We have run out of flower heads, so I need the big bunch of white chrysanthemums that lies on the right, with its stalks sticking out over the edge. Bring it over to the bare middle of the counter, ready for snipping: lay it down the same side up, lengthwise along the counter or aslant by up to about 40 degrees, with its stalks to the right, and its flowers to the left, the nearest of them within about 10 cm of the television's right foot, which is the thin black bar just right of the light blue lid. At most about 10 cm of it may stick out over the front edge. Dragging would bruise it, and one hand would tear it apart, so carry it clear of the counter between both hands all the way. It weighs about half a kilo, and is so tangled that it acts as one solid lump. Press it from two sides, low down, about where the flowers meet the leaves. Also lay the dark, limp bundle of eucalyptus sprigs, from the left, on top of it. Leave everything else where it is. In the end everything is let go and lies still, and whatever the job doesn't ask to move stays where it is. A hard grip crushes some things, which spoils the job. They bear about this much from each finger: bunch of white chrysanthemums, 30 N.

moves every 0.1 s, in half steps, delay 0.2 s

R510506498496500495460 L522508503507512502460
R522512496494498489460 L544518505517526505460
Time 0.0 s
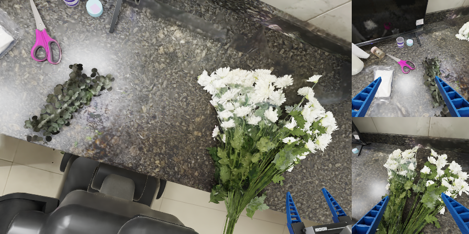C602 R617651195495559581600501505101e591646096 L422651262554557562576498435101e382651170

R536520493490498484460 L573530508525542506460e502520510
R543526491487498481460e495458491 L591536510531552508460e501520519
R546528492486498479460e492450490 L597544509531556508472
R548532487484500480460 L600540511533558509488
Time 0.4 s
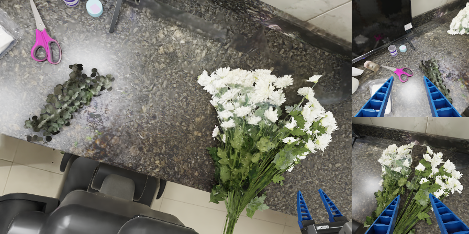C602 R623654194501563577599490507040e591644096 L435656264567550555556515418041e382655174

R547530489484500480476 L600538511532556507500
R546528492484498480493 L599538509533556509500
R546528492486498479500e503472501 L598538507535556509500e502504576
R548528491486498479500e500472500 L600536506534556507500e504498582
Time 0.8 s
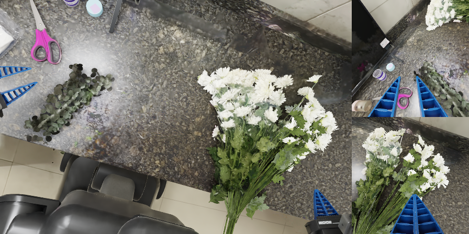C602 R633660192511571570597476509000e591637095 L455664266583544535517540410029e382660186

R547534489484498478500 L600536500534554507500
R544532492485498478500 L600532495536554506500
R541534496486496479500 L603530490538554505500
R539534496486494479500 L604528488539554503500
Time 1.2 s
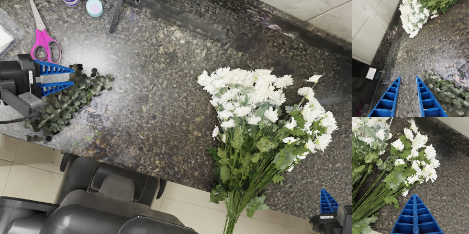C602 R643665190522574563591462514000e592634096 L475672266590543512480563425029e385662203

R538536499486492479500 L605526483541552502500
R534538500486490479500 L605524479540552500500
R529540504487488481500 L607522472542552499500
R526542508487488481500 L606520470542552499500
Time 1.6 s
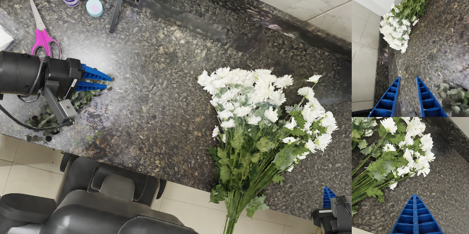C602 R651672190530576557583450523000e593633097 L495678263589544491456580459029e394665220

R519544512488486483500 L607518465544550497500
R514546514488482485500 L608516465543550495500
R512546515488482485500 L608516458543552495500
R512544517490482484500 L608514458545550494500
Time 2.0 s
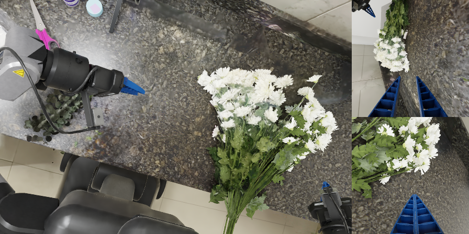C602 R656681192534577554573442536000e596633099 L517682257584548474451587503029e410670235

R508540516491482486500 L608514458544550492500e601488555
R509536514491486488500 L608514457544550492500e606478551
R508526510493490492500 L606516459543550495500
R505520509495492493500 L608516457544550497500
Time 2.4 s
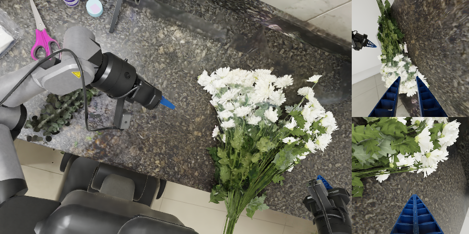C602 R658689195536577553562438548000e598633101 L538686249574555462464581547029e431670246

R504510505499496496500 L597514463541544496500
R501504502 L586512467537540495500
L565512474526530497500e572458510
L550508480519522499500e552458509
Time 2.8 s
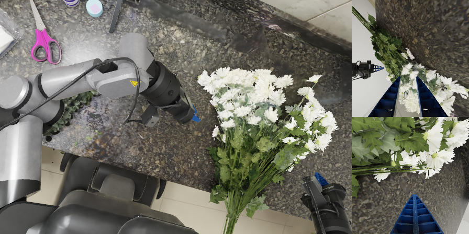C602 R659691195537577553558437551000e599633102 L558689241563565457488563577029e451665251

L523506494511510500500
L509500497
hold
hold
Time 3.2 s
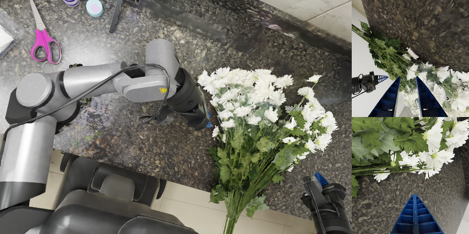C602 R659691196537577553558437551000e599633103 L564690239560568457496556583029e460660252

R502512506 L504512501503502503506
R504522511 L506522500506504506506
R505536519 L512534498508506510500
R507544525 L517542500510506511500
R507548525 L519546499511506513500e537476497
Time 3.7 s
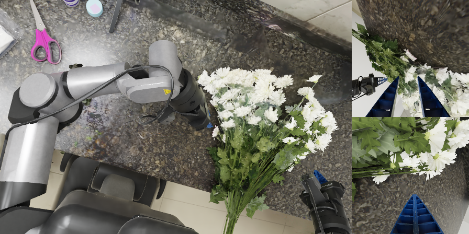C602 R660695198537576553558437551000e601633105 L565694239556571458496553585034e463659252

R509548524 L518544498511506513500e537472497
R501544521 L518538498508506510500
R496540518 L518534496505504507500
R490530512 L516526496
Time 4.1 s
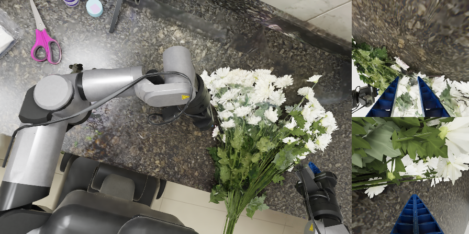C602 R661704203537576553558437551000e605633109 L569702239549578461495547588034e469656251

R488522507 L513518495
R483510506 L515508495e510488498
R481504507 L517502494e513484500
R482500509 L515500495
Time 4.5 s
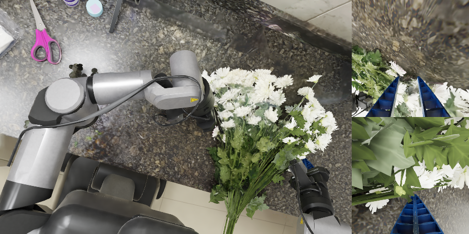C602 R659709205537577553559437551000e607633111 L572706238547579461495546589034e474656249

R483500506 L514500493
R485500505 L512498493
R486500503 L513496495
R487502505 L509496497
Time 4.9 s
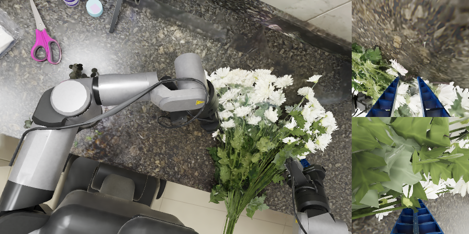C602 R657709206537577553558437551000e607634111 L575706237547579462495546589034e476654249

R487502505 L509496497
R487502505 L509496497e503486501
R487500505 L508496497e501486502
R488500507 L508496497
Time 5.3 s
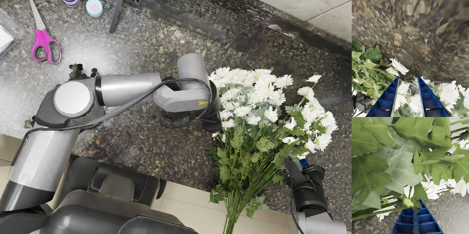C602 R657709206538576552558437551000e607634111 L575706237546580462494546589034e477653248

R488502507 L508496497
R488502507 L508496497
R488500507 L508496497
R488500507 L508496497
R488500507 L508496497
R484496508 L511488494
R480490509 L514480493
R481472511 L516462492
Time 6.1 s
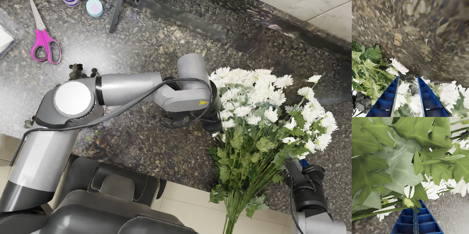C602 R656709205538577552558437551000e606634111 L575706237546580462494545589035e477651249

R481458513 L517448489499498496500
R482452515503494501500 L517438488
R480452516503494503500 L515438488500502494500
R482460515 L515446488500502494500
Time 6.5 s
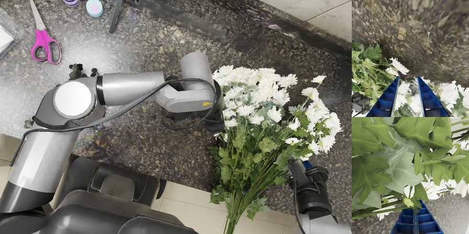C602 R656702205538577551558437552000e606633110 L576700238546581463492545589034e478648249

R482470515 L514458486498502494500
R479484514 L514472486498502494500
R479494514 L515480488498500494500e502486499
R479498514 L513486489498500494500e500488500
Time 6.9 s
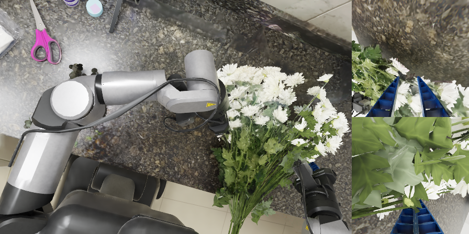C602 R656696205538577551558437551000e605633109 L576694237546581464493544589034e478645249

R479498514 L515486488
R479498514 L515486488
R479498514 L515486488
R479498514 L515486488
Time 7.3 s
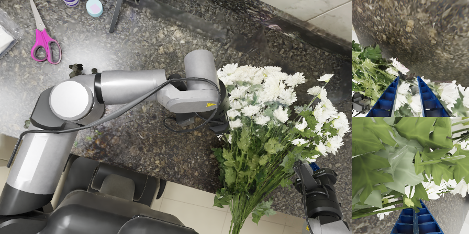C602 R656696205538577551558437551000e605633109 L576694237546581464493544589034e478643250

R479500514 L514486486
R476500517503494501500 L510488488
R474498522503492501500 L506488487496498495500
R470498534503488501500 L496488489497494497500
R465498545503486503500 L490488489497492497500
R457496558503482503500 L481488490499490498500
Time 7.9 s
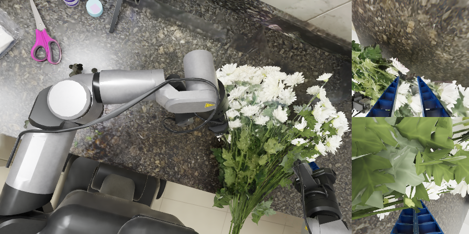C602 R655697207537577552557437553000e606632110 L574694237546581464490545589034e475643251

R453496564503478503500 L475490490499486498500
R446496575503474503500 L471488489499484498500
R443496578501474504500 L467488491497482497500
R436494587501472502500 L464486490497480497500
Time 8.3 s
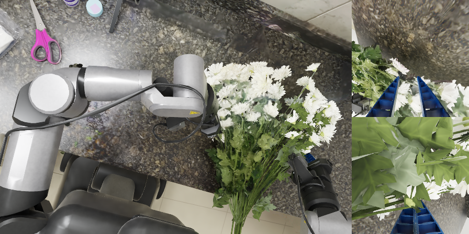C602 R650697216531577556550437559000e609630116 L566694237547583469480544587034e467642254

R431494591503470501500 L462488490497480499500
R423496594503468503500 L461486491497478499500
R417498594501466504500 L462486495497476499500
R412498598501466502500 L463484497499474496500
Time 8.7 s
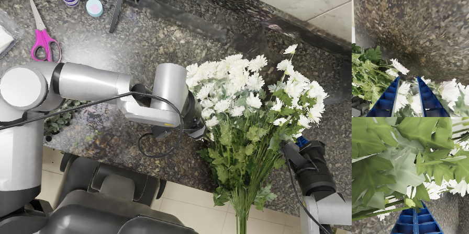C602 R641697232521577560539437567000e614624128 L555694236548584476464544582033e455640256

R408498599501466502500 L463484498499474496500
R403498597501464504500 L466484500499474496500e455498499
R403500595499464504500 L469484503499472496500e459502498
R401504589499466503500 L474480505499472496500
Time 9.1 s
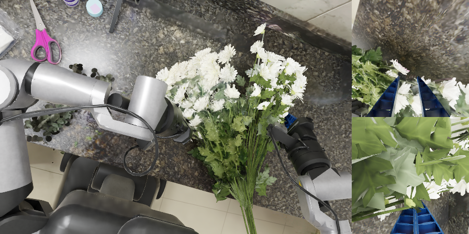C602 R628696251508577564522436574000e616618145 L543695235548586483447544573033e444637256

R398504588499466503500 L476480509499472496500
R396506583497466503500 L479480512499474496500
R397506580497468503500 L480480516501474496500
R399508573497470503500 L483480517501476496500
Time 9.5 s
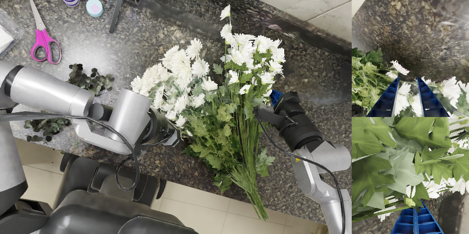C602 R613695269494576564505436577000e614614163 L534695234547588489432544559033e437636255

R401512566497470503500 L485482518501476496500
R404512558496472501500 L490484519501478496500
R408512551494474502500 L490484521502478495500
R413512542495476504500 L493486522502480495500e483506495
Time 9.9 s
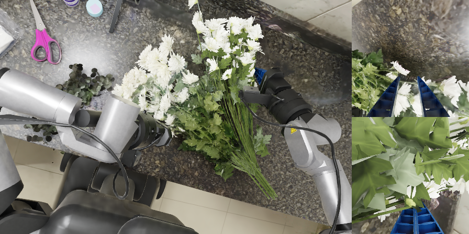C602 R599695284484576563490435576000e611616178 L528694235546588494422544545033e432634254

R420516538495478504500 L496488523502484495500e486508497
R431526527495482504500 L502496523502486493500
R437530521495484504500 L504504522504488494500
R449538506493488505500 L507510519504492494500
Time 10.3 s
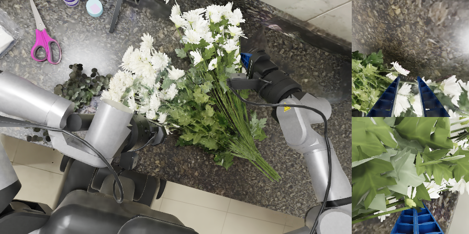C602 R588695294476576561480435573000e607620187 L524695236546589498417544535034e429635254

R457542499493492505500 L508514516504494494500
R466544493493494505500 L512516517504496494500
R471542489495496504500 L514518516504498494500
R472540489495496504500 L514516516504498494500
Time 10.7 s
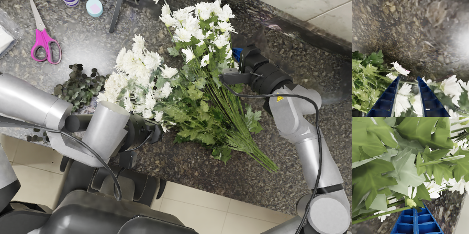C602 R585701297474576559477436573000e605625192 L523700236546589500416544531034e428637254

R472540487495494504500 L514514514504498494500
R472532487495496504500 L514506516504500494500
R472526487493496505500 L512500517504500494500
R472518487494494502500 L511496517505498496500
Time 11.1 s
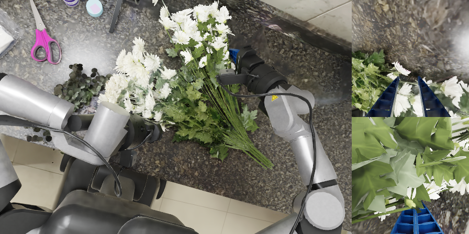C602 R585706297474576559478435573000e605627193 L523705236547589500416544532035e428640254

R472514489495496504500 L511494517505498496500
R472512489495496504500 L511492517505498496500
R471510489495496504500 L509492518505498496500
R471510489495494504500 L509492518505498496500
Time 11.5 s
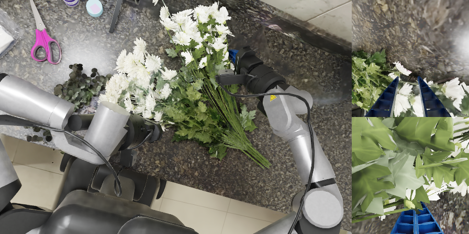C602 R585707297474576559477436573000e605628193 L523705236547588499416545532036e428641254

R472510487495494504500 L511492517505498496500
R472510489495496504500 L511492517505498496500
R472510489495496504500 L509492518505498496500
R472510489495496504500 L509492518505498496500
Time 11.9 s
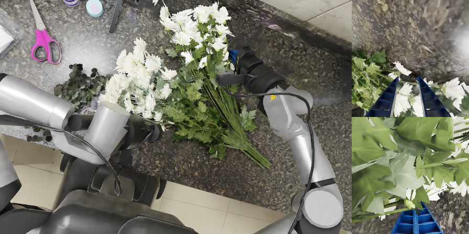C602 R585707297474576559477436573000e605628193 L523705236547588500416545531036e428641254

R476510494495494504500 L505494513505498496500
R482510498495494504500 L498498507505498496500
R492510507495496504500 L491500499
R503508514 L483502489
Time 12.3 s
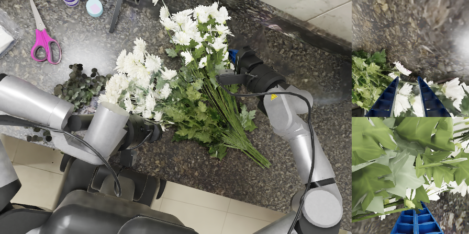C602 R584707297473577558477436573000e605629194 L523705236548588501416545531036e427641253

R511504517 L481502483
R516504513 L484502485
R526476497 L483448495487494500500
R539446484 L482396502476486498500
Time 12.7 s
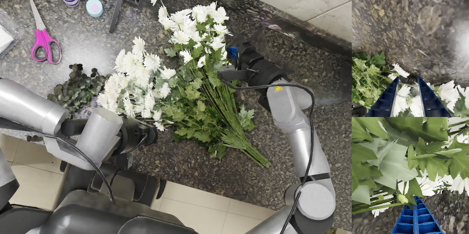C602 R586708300471577557476437574000e604631195 L520705234548587502417545532035e424639252

R551426482502504499500 L480390522473472497500e459454481
R547426478 L471418525470464500500e460474478
R554436472502508499500 L463450526469460503500
R559442468500512500500 L462466529470458505500
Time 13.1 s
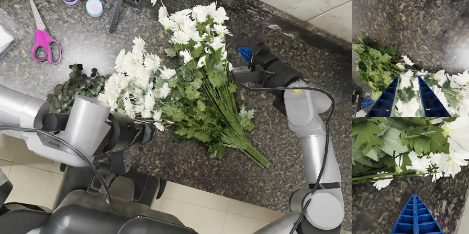C602 R594697296472578556477437575000e606627191 L515687235548587492413549508035e417632249

R562452460500514500500 L459480528470458507500
R564454460500516500500 L459484528470458507500
R565460455500518500500 L458488526470458507500
R565460455502518499500 L459488528470458507500
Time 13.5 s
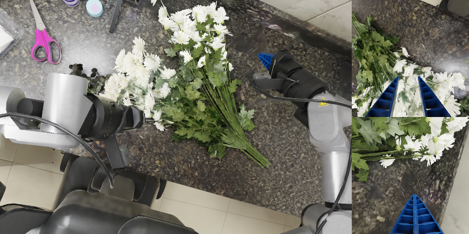C602 R606686289477577559485437576000e610622182 L507682240548587487415543471035e410628244

R560466459499516498500 L458490526472458506500
R553468466500514500500 L458492526472456506500
R537474474500510500500 L458494524470456507500
R530482478500508500500 L458496524470456507500
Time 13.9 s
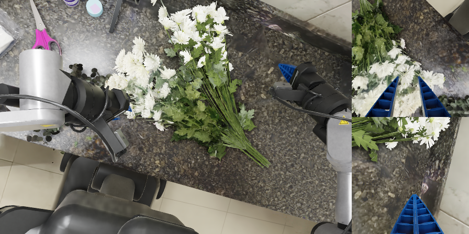C602 R618679281484577562494437577000e613618174 L499679245549586484427531439035e404626239

R515492488 L457498522472456506500
R506498494 L456500520472456506500
L456502518472456506500
L455504516472456506500
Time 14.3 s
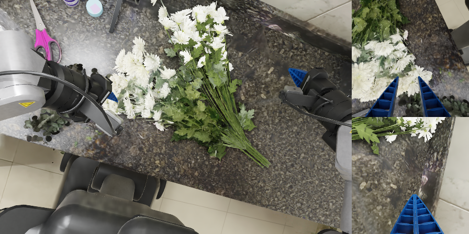C602 R622677279487577562496437577000e614617171 L490678250551584483449513415035e398623233

L454506515475456507500
L454508515475456507500
L455510510474454505500
L455514510474454505500
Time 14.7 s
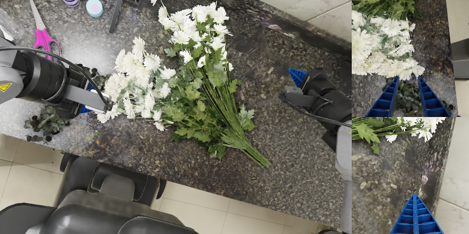C602 R622677278487577562496437578000e614617171 L481679253553583483478494403035e394619226

L452516509475454507500
L451516507475454507500
L451516507477454506500
L451516507477454506500
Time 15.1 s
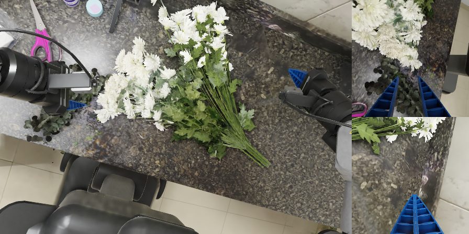C602 R622677278487577562496437578000e614617170 L472682254554583486511476404035e391615219

L451516505477454506500
L451516505475454507500
L457516505477458506500
L462514505481464505500e506474481
